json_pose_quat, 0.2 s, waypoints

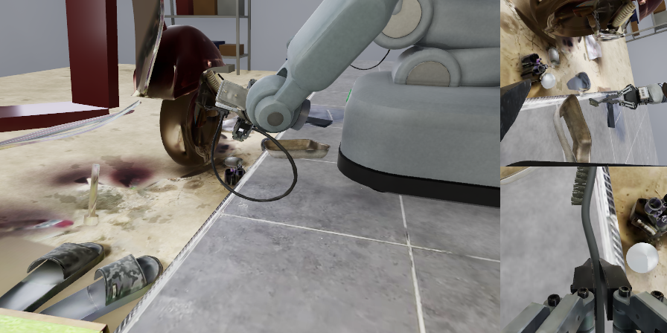R 260 -176 226, 3 49 -87, 100 -8 0, 7. L 287 257 363, 48 -83 -29, -18 -41 89, 101. Camera 1 1078 578, 28 -88 -39, -95 -31 1
{"right": {"position": [0.260, -0.176, 0.226], "rotation": [0.174, -0.710, -0.657, -0.185], "gripper": 0.007}, "left": {"position": [0.287, 0.257, 0.363], "rotation": [0.538, 0.799, 0.060, 0.261], "gripper": 0.101}}

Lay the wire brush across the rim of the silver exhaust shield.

{"right": {"position": [0.252, -0.140, 0.240], "rotation": [0.184, -0.685, -0.681, -0.182], "gripper": 0.000}, "left": {"position": [0.286, 0.257, 0.362], "rotation": [0.538, 0.799, 0.061, 0.261]}}
